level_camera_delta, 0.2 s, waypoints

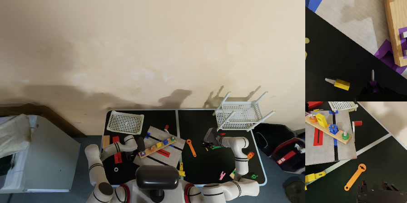R 353 1175 357, -32 90 30, 53 -9 84, 43. L -183 1310 284, -16 99 -3, 21 0 -98, 13. Camera 1329, 0 87 50, 100 0 0

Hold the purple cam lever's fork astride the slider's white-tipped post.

R500500500500500500501 L501504500500500500487
